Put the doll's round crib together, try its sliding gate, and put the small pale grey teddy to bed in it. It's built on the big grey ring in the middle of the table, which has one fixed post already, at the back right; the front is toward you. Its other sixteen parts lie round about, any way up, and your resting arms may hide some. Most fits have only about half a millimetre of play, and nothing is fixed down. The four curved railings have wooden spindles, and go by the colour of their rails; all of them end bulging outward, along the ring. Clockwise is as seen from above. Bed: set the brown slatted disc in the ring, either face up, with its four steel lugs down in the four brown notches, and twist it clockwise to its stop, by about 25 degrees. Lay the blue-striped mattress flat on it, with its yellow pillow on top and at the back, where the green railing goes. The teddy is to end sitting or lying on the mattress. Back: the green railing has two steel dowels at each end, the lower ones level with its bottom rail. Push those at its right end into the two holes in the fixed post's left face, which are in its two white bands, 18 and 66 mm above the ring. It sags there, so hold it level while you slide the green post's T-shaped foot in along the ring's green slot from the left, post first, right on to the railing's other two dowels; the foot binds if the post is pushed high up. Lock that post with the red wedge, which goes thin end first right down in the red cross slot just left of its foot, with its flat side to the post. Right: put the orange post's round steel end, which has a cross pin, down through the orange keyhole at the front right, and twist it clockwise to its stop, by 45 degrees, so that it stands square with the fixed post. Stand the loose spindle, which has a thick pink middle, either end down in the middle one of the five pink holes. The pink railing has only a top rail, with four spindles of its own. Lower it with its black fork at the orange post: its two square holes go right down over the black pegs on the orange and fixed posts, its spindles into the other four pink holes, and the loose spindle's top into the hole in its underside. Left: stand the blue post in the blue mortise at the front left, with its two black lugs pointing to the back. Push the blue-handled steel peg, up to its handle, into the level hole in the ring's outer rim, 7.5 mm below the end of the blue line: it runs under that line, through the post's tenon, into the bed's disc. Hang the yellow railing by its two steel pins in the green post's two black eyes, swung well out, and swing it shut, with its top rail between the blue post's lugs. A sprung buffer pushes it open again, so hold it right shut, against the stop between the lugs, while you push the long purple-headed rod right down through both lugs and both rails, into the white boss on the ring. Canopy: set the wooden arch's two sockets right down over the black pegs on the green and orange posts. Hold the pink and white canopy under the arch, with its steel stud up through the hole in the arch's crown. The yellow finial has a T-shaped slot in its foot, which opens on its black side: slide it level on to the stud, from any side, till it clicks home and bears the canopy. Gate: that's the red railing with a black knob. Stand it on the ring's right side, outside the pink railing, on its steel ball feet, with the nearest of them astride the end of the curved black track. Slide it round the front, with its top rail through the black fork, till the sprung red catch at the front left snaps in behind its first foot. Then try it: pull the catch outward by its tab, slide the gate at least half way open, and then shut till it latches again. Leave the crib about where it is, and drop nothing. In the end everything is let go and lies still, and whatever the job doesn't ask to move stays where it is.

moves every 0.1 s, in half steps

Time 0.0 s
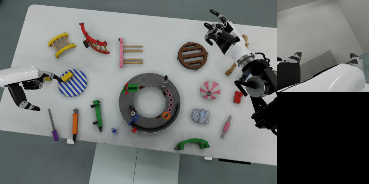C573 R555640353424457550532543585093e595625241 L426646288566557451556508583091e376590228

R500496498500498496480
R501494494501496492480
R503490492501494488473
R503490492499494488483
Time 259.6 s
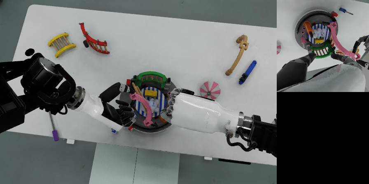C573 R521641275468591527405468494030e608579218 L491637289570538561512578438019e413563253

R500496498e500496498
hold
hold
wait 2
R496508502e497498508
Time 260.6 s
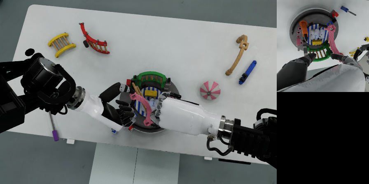C573 R515648276470590532404471492030e604579226 L491637289570538561512578438019e413563253

R445552471502490500500e464512562
R459534476500494502500e474512543
R481516486e488506519
R495506494
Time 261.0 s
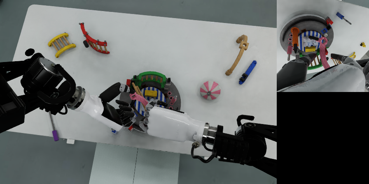C573 R507655272468589532405471488030e599581234 L491637289570538561512578438020e413563253

hold
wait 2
R494510501500500500493
R492516503500500500493
R494518505
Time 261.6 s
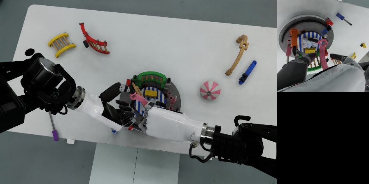C573 R506657272468590531405471488028e598582236 L491637289570538561512578438020e413563253

R496512504
R494512505
R495512507
R494512505
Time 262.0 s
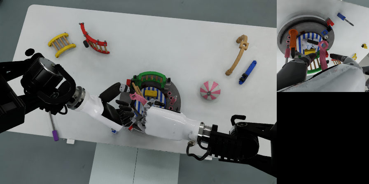C573 R506660273469590531405471488028e597583238 L491637289570538561512578438020e413563253

R494508505
R496506502
R498502502500500500474
R498500502500500500474
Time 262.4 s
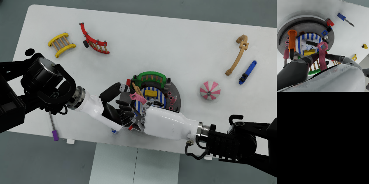C573 R505661273469590531405471488011e596584239 L491637289570538561512578438020e413563253

R498500502500500500492
R498500502502500500492
R500500502502500500492
R500500500
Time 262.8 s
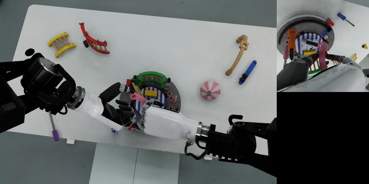C573 R505661273469590532405471487011e596584239 L491637289569538561512578438020e413563253

hold
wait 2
L500500500500500500524
L500500500500500500524
L500500500500500500516
